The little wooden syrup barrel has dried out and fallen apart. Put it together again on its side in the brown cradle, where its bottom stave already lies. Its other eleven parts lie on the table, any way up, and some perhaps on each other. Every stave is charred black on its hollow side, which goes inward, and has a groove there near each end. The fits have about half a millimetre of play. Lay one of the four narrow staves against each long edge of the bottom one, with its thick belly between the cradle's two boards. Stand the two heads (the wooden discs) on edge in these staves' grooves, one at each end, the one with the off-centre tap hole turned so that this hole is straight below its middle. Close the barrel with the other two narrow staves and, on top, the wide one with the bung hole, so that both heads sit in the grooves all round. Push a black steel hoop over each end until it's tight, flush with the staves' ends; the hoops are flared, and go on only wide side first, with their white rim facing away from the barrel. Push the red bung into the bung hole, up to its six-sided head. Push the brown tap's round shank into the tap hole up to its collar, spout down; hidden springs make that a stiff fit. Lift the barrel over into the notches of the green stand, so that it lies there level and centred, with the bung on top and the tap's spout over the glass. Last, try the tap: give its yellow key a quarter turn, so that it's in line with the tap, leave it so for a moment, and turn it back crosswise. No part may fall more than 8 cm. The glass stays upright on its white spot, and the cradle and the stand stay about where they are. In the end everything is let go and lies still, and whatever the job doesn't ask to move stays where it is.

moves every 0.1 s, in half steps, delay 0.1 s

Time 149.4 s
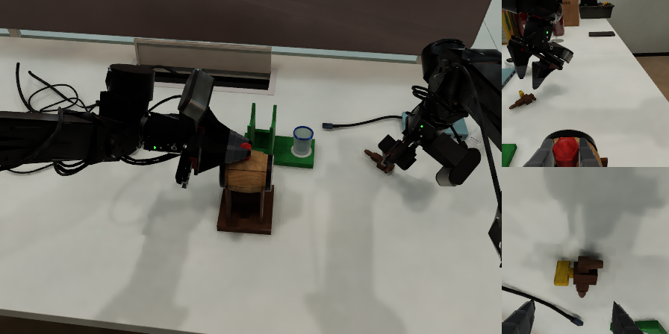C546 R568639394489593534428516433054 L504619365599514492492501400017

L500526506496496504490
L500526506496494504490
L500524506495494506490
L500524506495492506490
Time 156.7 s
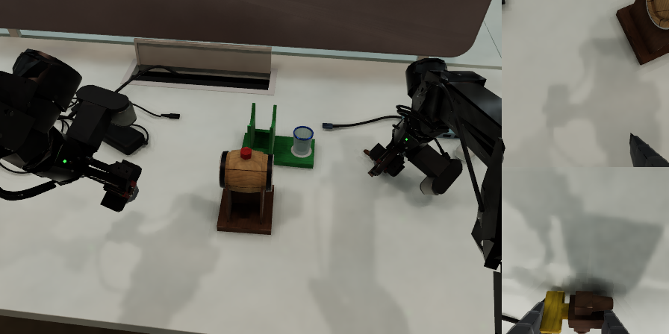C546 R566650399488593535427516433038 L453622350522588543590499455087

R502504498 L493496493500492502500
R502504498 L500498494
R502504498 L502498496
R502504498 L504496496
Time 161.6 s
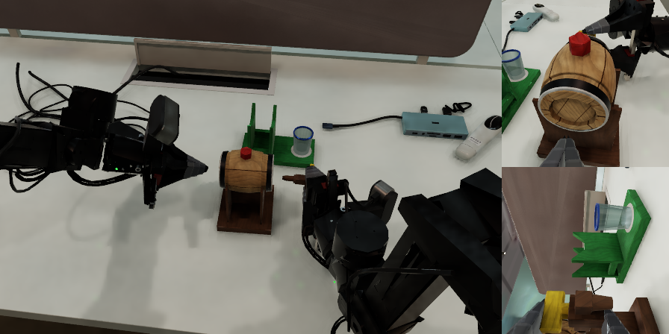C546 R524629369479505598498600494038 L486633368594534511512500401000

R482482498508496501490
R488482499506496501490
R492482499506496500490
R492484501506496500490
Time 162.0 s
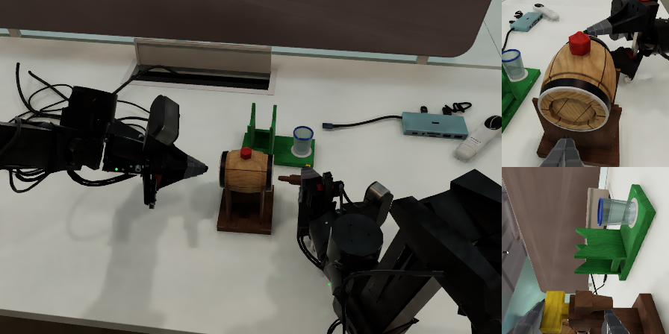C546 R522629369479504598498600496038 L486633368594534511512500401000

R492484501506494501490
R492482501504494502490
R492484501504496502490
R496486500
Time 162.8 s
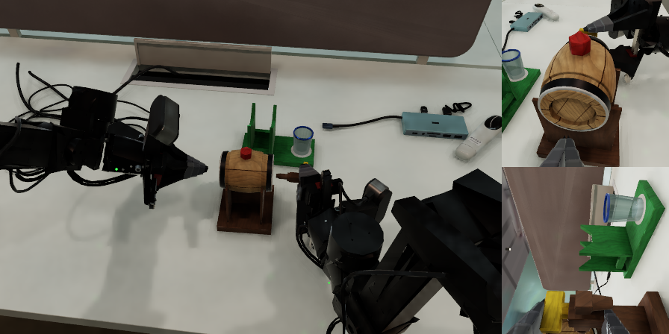C546 R521627369478502597498600497038 L486633368594534511512500401000

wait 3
R496498498
R492498499502498500490
R490500499
R490500499502498500490
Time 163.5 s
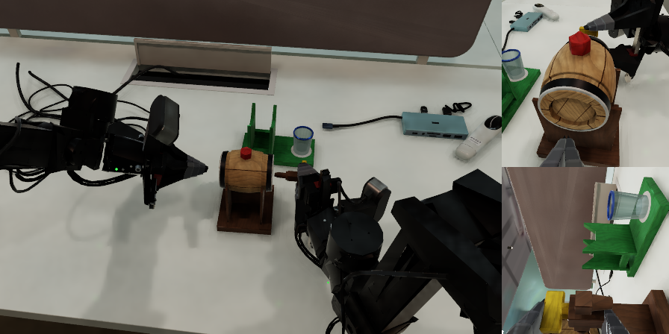C546 R521626369477501597498600499038 L486633368594534511512500401000

R492506499
R496508500
R500508500
R500506500
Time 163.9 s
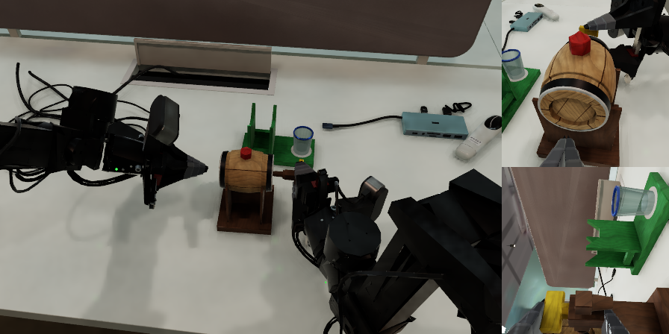C546 R519626369476500597497600500038 L486633368594534511512500401000

R500508500
R500508500
R500506500
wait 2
R498502498 L510500499
R496502498 L520500498
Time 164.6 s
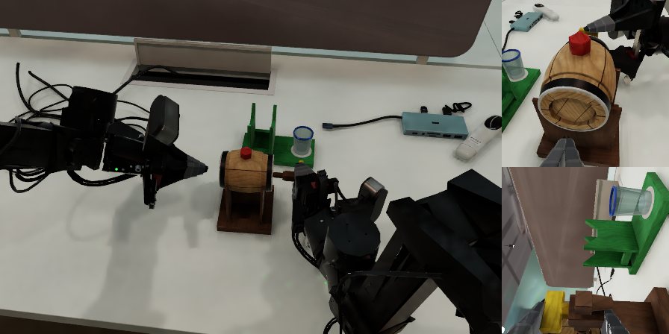C546 R519626369476500597498600499038 L486633368594533511512500401000

R494502497500498500490 L528500500498500500500
R494500497 L526502502
R496498496 L517500507
R494500497500498500490 L509498509
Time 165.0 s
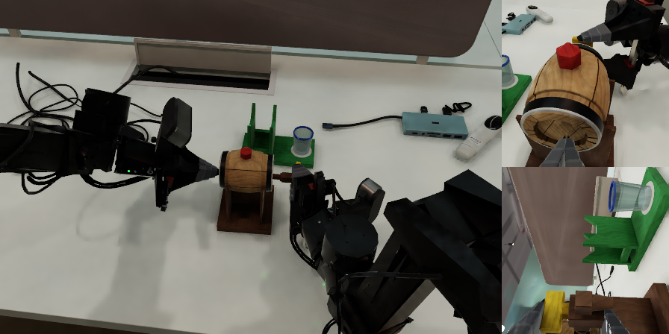C546 R518626368475500597498600499038 L491633366594533508510498400000

R494500497 L505500510
R490498499 L505500508
R488498501 L502500506
R488500503 L502500506
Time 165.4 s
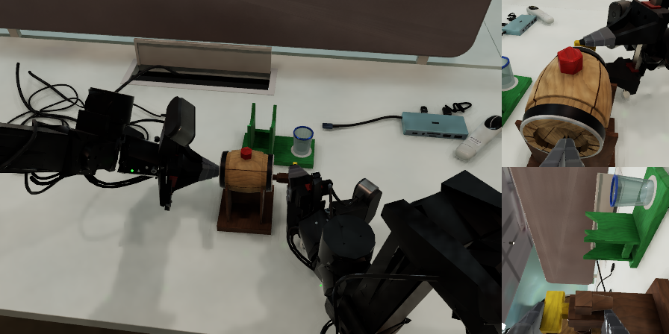C546 R517626368475500597498600499038 L492633366594533509510498401000

R486500503 L502500506
R486500501 L502500506
R482500501 L502500506
R484500501 L502500504
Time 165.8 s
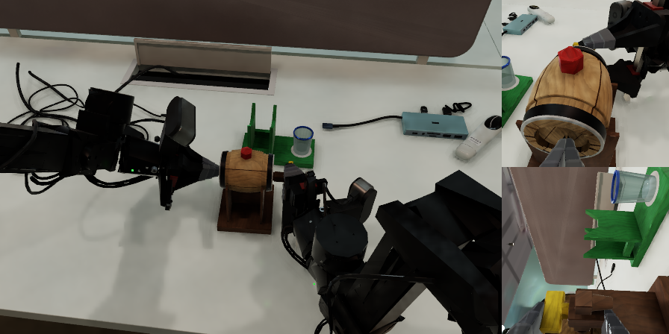C546 R515626368475500597498600499038 L492633367594533510511498401000

R486500499
R490500499
R494500499
R494500499
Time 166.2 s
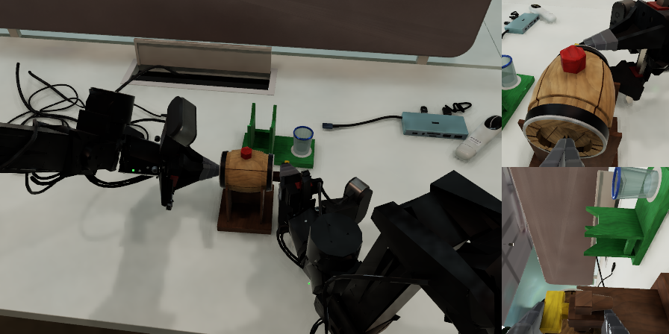C546 R514626368476500597498600499038 L492633367594534510512498401000

R494502499
R494500499
R494500499
R494502499
R494500499
R494500499
R494502499
R494502499
R494500500
R479500494500492500490 L506498496500502500500
R465498489500486500490 L509496491500504498500
R461498487502484500490 L515494485500508498500
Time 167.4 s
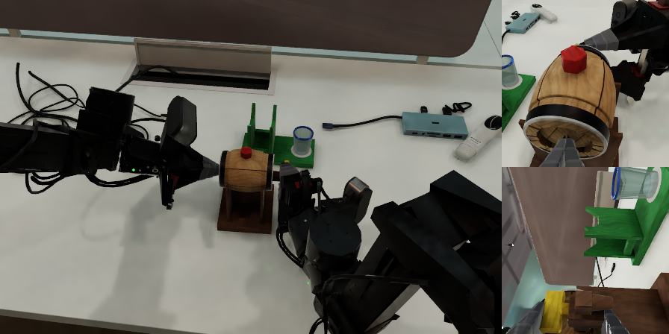C546 R514626369476500597498600499038 L492633367593534511512499401000

R454498484502482500490 L522494478500510496500
R454498484500480500490 L520494478498510496500
R454498484500480500490 L520494478500510496500
R463498487500480500490 L513496483500508496500
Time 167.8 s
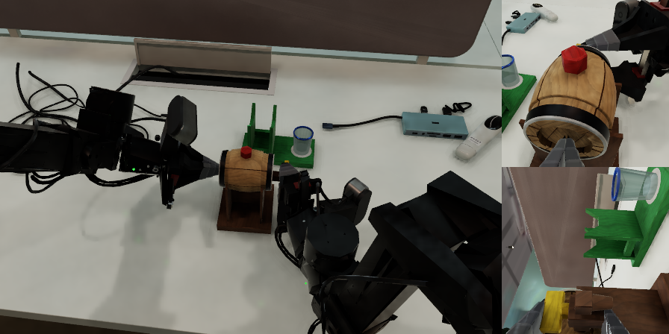C546 R514626369478500597498600499038 L492633368593534511512499401000

R469498491500482500490 L509496489500504498500
R473500492500484500490 L505498494
R475500494500484500490 L503498494
R480498496500488500490 L503498494500502498500
R486500497500492500490 L501498494
R492500499500496500490 L501500494
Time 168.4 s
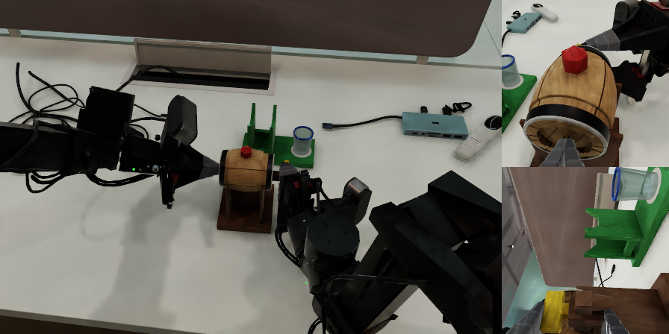C546 R514626369477500597498600499038 L492633368593534511512499401000

R494500499 L501500494
R494500499 L501500494
R494500499 L501500494
R494500499 L501498494
R494500499 L501500494
R494500499 L501500494
R494500499 L501500494
R494500499 L501500494
R494500499 L501500494
R496500498500498500490 L500500496
R500500500500500500490 L500500498500500500500
R500500500500500500516
R500500500500500500516
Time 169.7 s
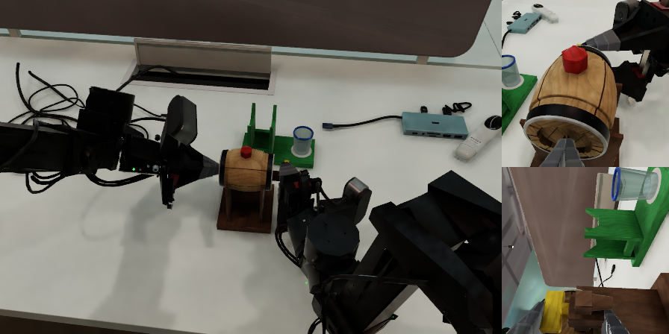C546 R514626369477500597498600499038 L492633368593534511512499401000

R506500500500502500511
R520500504500510500500
R518500504500508500500
R514498503
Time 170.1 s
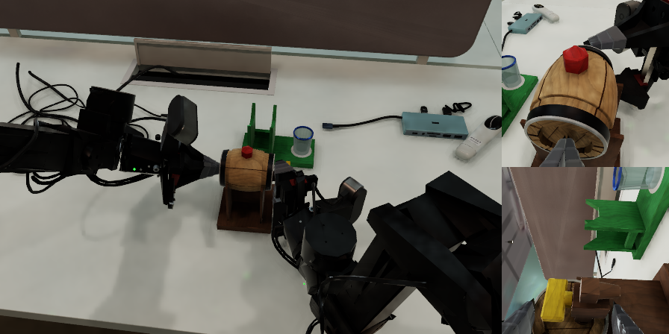C546 R512626368475500597498600499053 L492633368593534512513500401000

R508498501
hold
hold
hold
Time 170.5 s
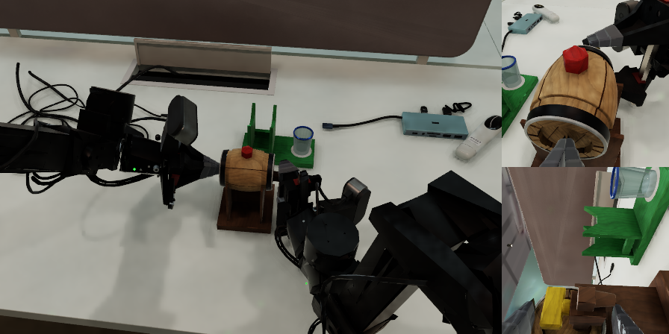C546 R513626369477501597498600499053 L492633368593534512513500401000

hold
R501498492
R505500484
R513500469
R521498458502498498500
R521494462505494492500
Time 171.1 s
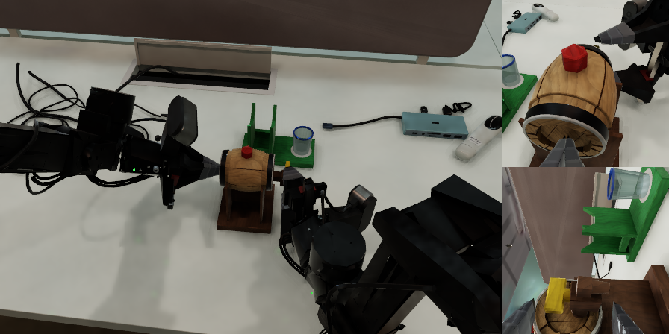C546 R516627364477501597499600498053 L492633368593534512513499401000

R517492468507488487500
R512490481510482479500
R505490492514476473500
R500490498516474471500
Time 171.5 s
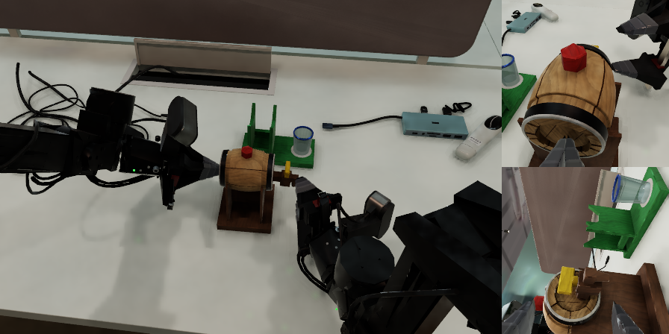C546 R519626359470499595508600503053 L492633368593534511512499401000

R498492498515472469500
R496492496517472468500
R496494496517474468500
R498494496517474468500
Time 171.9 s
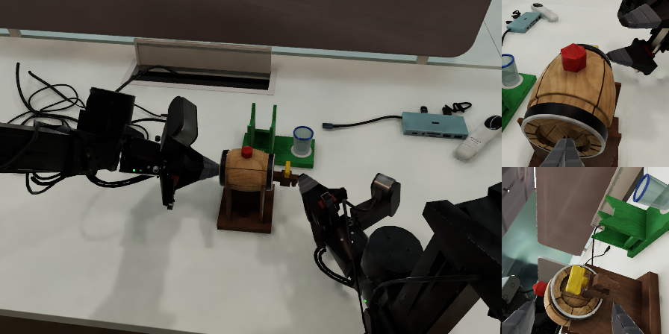C546 R520624359457497590523596514053 L492633368593534511512499401000

R498494498520474470500
R498496498520474470500
R498498496520472470500
R500500496520472472500
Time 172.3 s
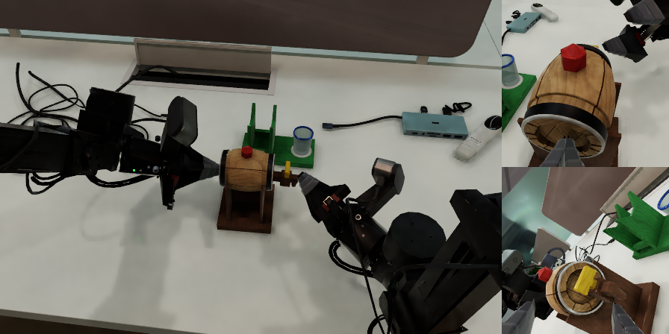C546 R521622359441495580538586533053 L492633368593534511512499401000

R500498496522474472500
R498502498524474474500
R496506502524474474500
R498512504524474476500
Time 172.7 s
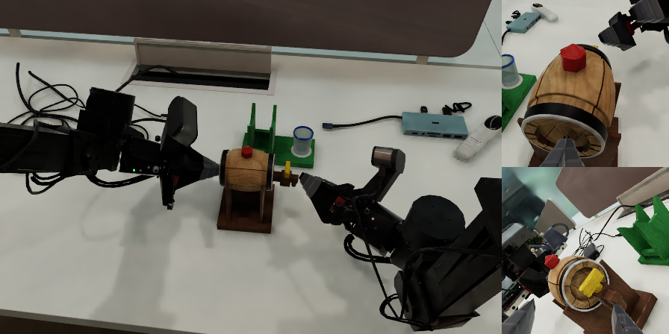C546 R521621359428494569545572553053 L492633368593534511512499401000

R499516506524474476500
R499518506524474478500
R497516506524474478500
R499516506524474480500
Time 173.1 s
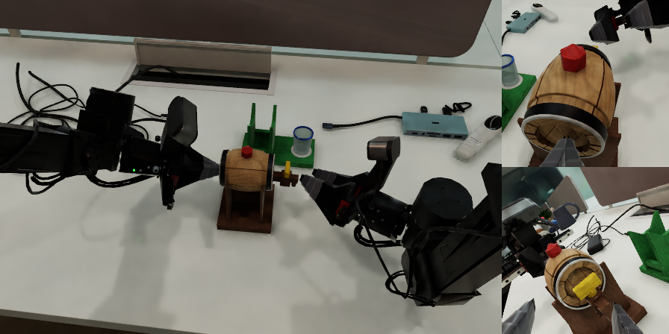C546 R522622360417495556545554571053 L492633368593534511512499401000

R499516506524474480500
R500518506527476482500
R499516506527474484500
R500516506527474486500
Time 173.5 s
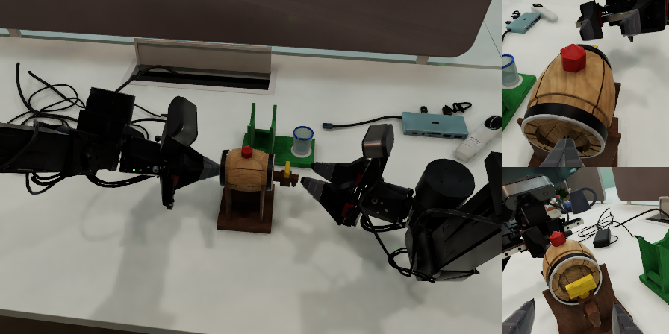C546 R522624362409496541538534586053 L492633368593534511512499401000

R500516506527474486500
R500516506527474488500
R500516506525476490500
R502516504521480492520
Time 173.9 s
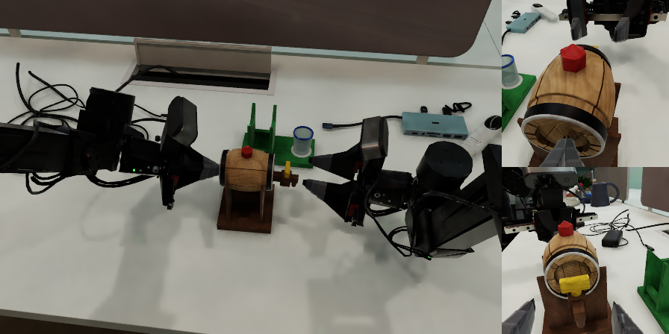C546 R523626364403497526525512596053 L492633368593534511512499401000

R502514502517482493520
R502510500508490495511
R500510498
R500508498
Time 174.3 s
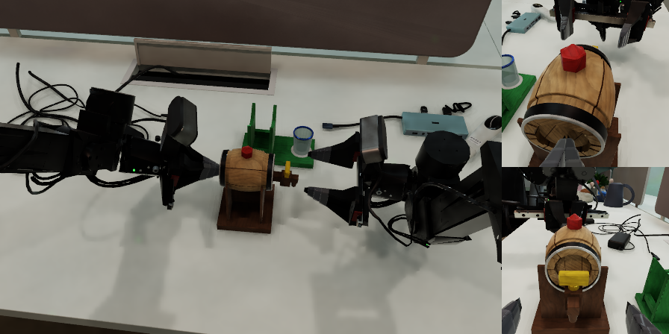C546 R523627365402498517517500599073 L492633368593534511512499401000

R500506498
R500506498
R500506498494498500500
R500506498
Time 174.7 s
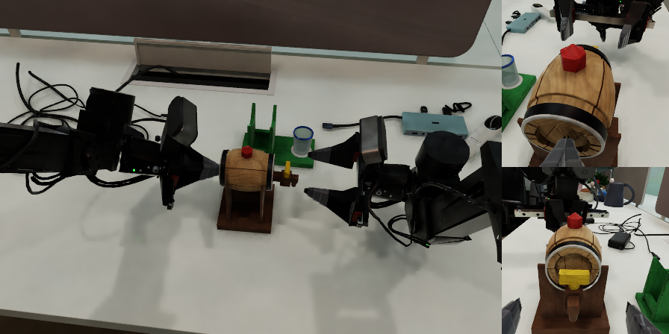C546 R523627365401498517517501599073 L492633368593534511512499401000

R500504500
hold
hold
hold
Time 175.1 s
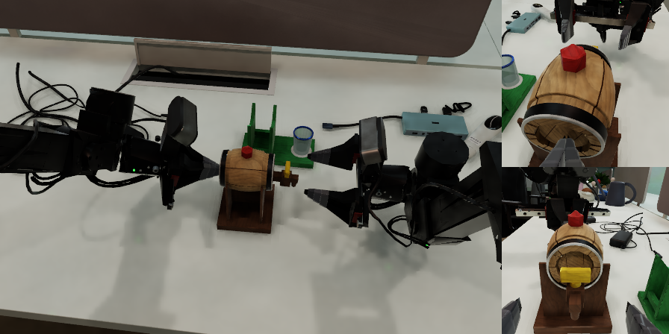C546 R523628364401498517516502599073 L492633368593534511512499401000

R492500501
R482500501500498500500
R470500504500496500500
R462500505500496500500
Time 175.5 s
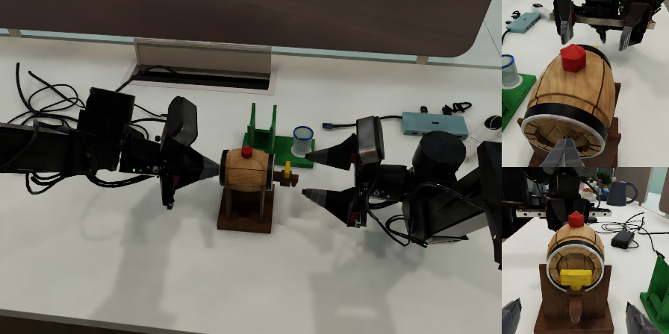C546 R521628365401498515515503599073 L492633368593534511512499401000

R462502505500496500500
R466502507
R476502506500498500500
R480500506
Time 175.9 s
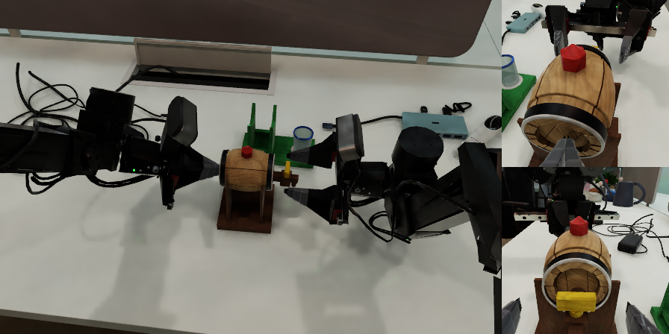C546 R515628365401499512512503599073 L492633368593534511512499401000

R482500503
R482500503
R484500503
R484500505
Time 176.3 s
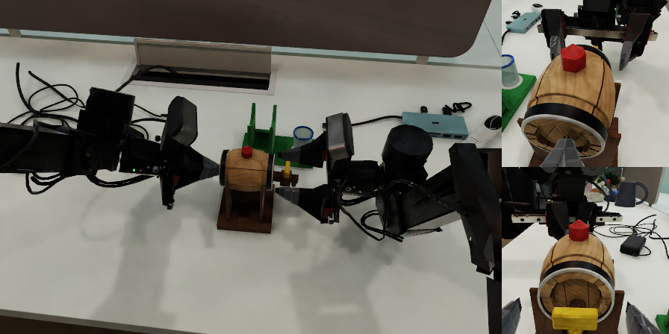C546 R512628365401499511511503599073 L492633368593534511512499401000

R488500503
R490500503
R490500503
R492500503
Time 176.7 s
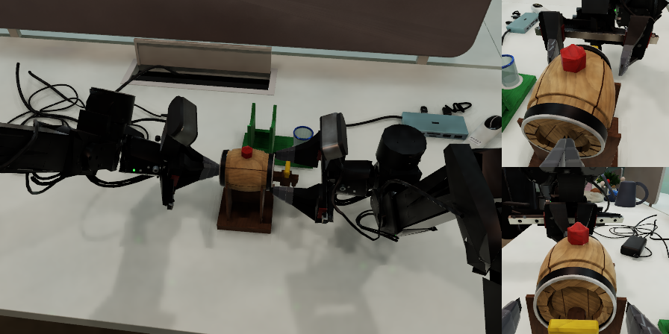C546 R510628366401499511511503599073 L492633368593534511512499401000

R496500502
hold
hold
R498500502502500500475
